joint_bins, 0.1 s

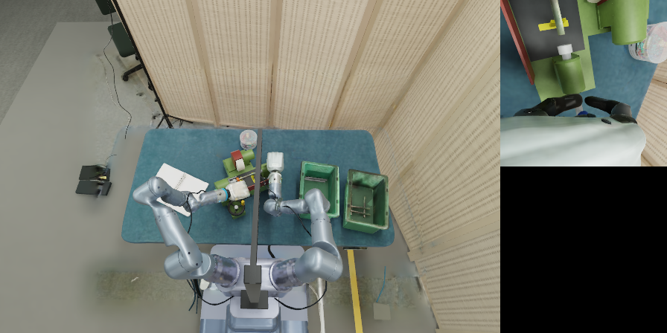R joints 74 -104 23 -73 -14 80 -57, 551 -70 165, 33 7 -94, 91 23 34, 3, tips 2 107 97, -19 117 128, -26 79 87, -42 75 79, -59 69 78. L joints -69 -64 4 -106 76 36 25, 359 80 146, 2 2 -100, 26 -97 -2, 39, tips 3 88 122, 21 124 145, 30 69 105, 44 68 91, 58 62 77. Camera -152 -7 1407, 48 3 -88, 3 -100 -2

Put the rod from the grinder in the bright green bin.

129 127 125 125 123 127 131 42 128 128 129 128 130 129 128 128 128 128 128 128 128 128 128 134 131 128 122 119 133 128 119 128 128 128 128 128 128 128 128 128 128 128 128 128 128 128
